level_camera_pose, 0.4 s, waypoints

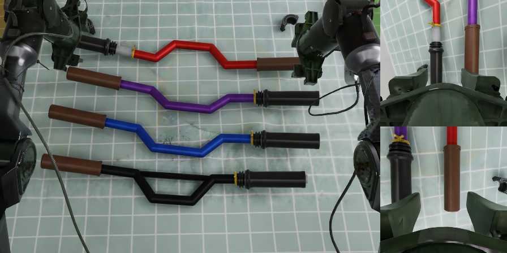R 232 750 514, -11 96 27, 6 -26 96, 59. L -231 749 553, 11 92 37, -19 39 -90, 59. Camera 858, 1 90 43, 100 -1 0
R558687378489596527506474596059 L442687388511592537481539410059

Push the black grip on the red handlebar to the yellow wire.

R558692383490596528506473596060 L443692394510591541481542411060
